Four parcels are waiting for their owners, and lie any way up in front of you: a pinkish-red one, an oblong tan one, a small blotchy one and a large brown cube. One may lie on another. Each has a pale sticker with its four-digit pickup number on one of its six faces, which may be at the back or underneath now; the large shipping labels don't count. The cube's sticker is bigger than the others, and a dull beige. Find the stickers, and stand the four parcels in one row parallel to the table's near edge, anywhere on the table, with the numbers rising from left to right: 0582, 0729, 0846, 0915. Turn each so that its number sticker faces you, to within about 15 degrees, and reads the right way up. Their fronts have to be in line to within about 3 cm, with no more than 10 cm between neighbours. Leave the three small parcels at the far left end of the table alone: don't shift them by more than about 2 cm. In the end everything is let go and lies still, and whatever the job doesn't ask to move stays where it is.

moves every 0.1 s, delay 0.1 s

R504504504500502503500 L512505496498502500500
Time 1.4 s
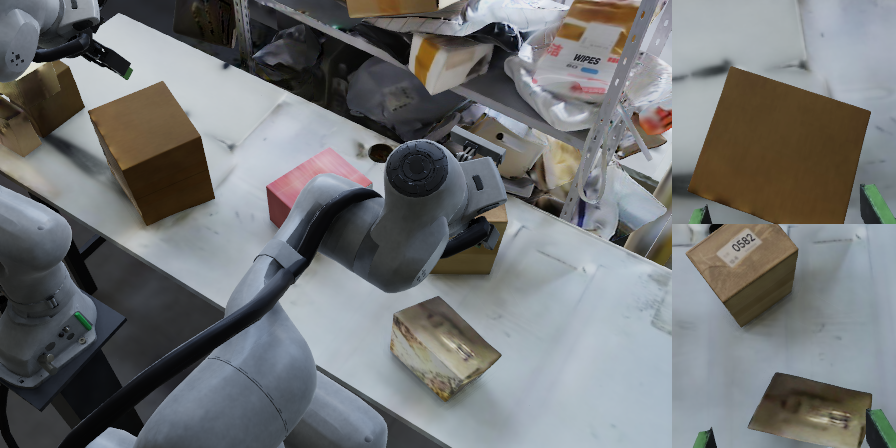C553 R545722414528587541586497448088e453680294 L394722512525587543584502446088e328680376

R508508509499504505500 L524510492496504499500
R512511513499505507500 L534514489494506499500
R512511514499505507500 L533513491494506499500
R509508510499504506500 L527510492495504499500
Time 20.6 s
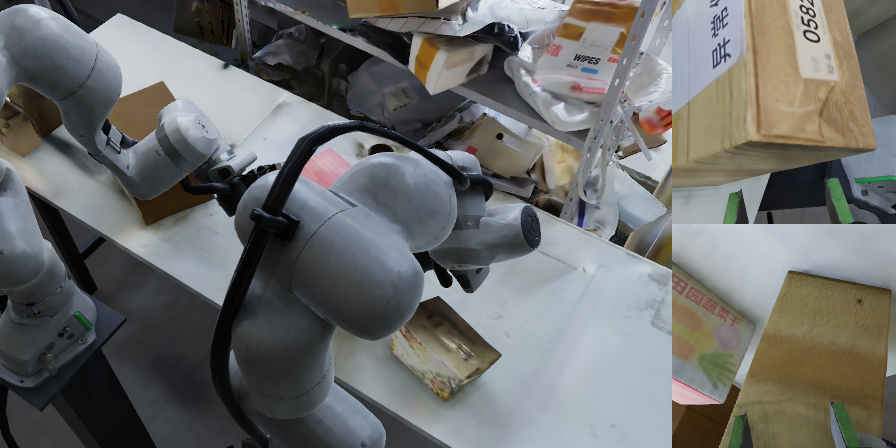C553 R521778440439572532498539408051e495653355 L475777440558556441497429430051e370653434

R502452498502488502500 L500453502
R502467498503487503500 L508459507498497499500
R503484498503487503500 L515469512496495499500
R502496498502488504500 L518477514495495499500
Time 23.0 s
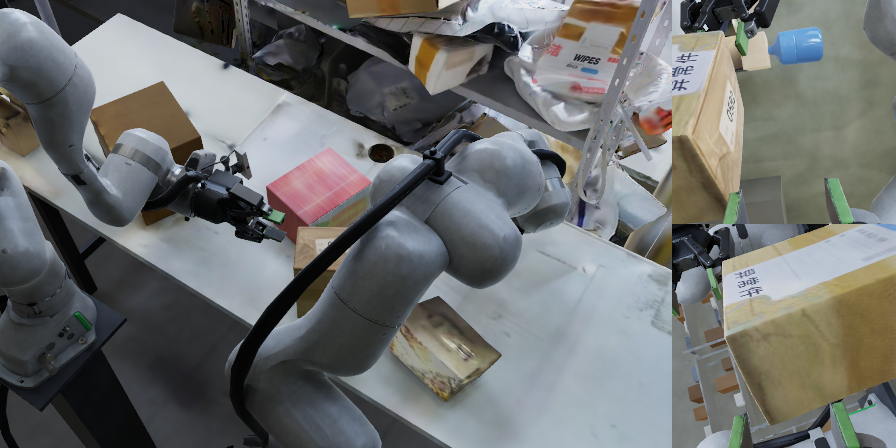C553 R525774438405512472516598486051e535688392 L476758441591501458501400499051e366653436

R503503499505497506500 L499510500
R502505498505497507500 L499513500499500500500
R503506498504498506500 L500510500
R503502499501498503500 L500504502
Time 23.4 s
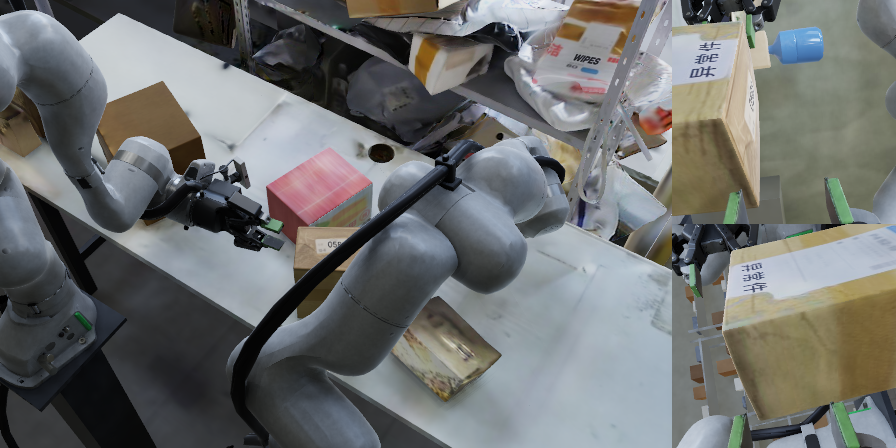C553 R525776438405505470508600494051e538693394 L475763440591501458501400500051e371654439

R502501500501498502500 L500503501
R501501499502498503500 L500505501
R502503499502498504500 L500508500
R503504498502498504500 L501508501
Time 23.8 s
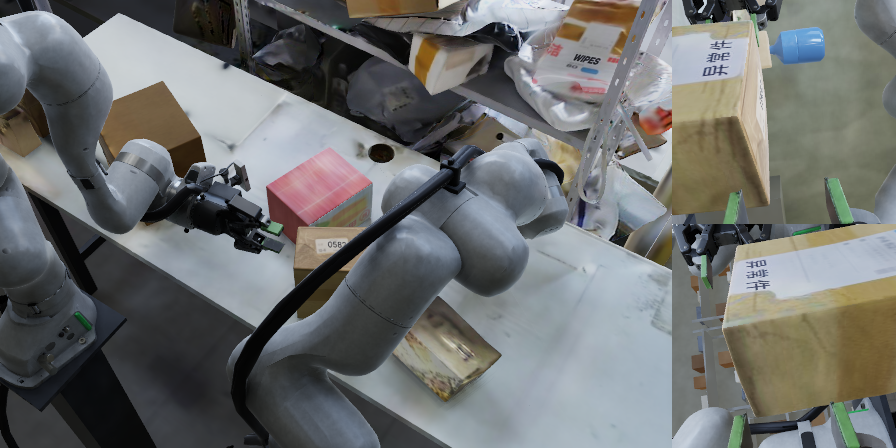C553 R525777438405502468503600497051e539696395 L475765440591501458501400500051e374655440

R503503499502498503500 L501505501
R502501499 L500502501
hold
R501499498
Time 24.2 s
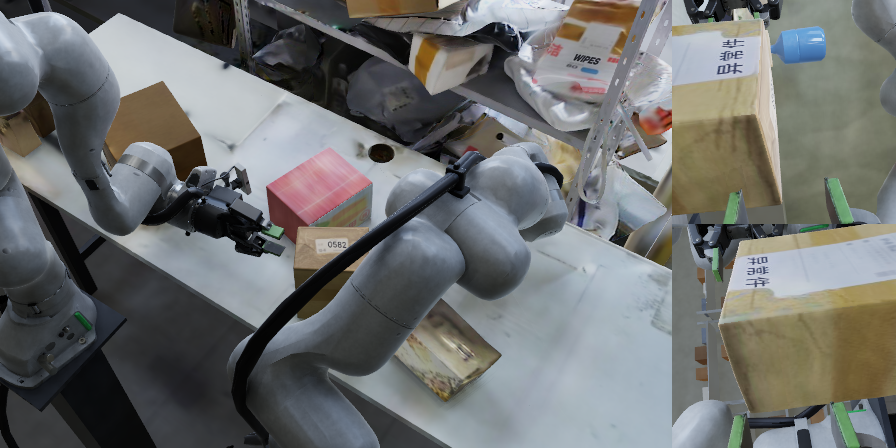C553 R526778438406500467500600500051e541699396 L475767440591501458501400500051e377655442

hold
hold
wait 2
R500506500 L501511500
R499512500 L501522501
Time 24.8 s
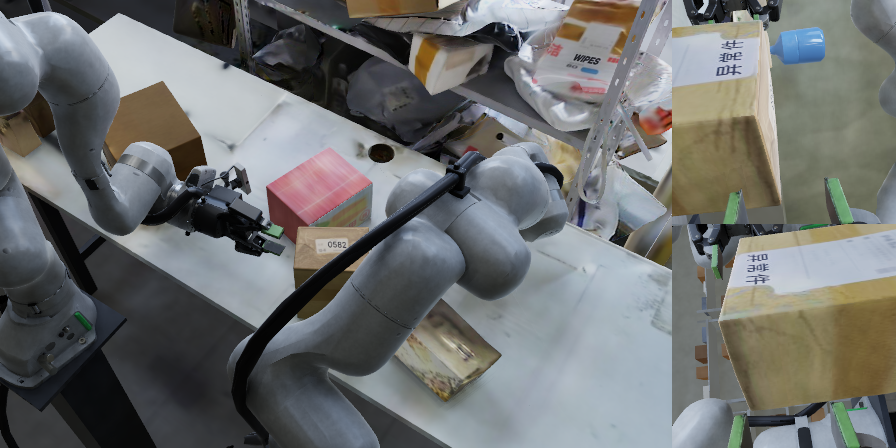C553 R526778438406500466500600500051e541700396 L475767440591501458501400500051e379656443

R496519500 L503533501
R494521500500501500500 L505535502
R496512500 L504520501
R492511500 L505518501500501499500
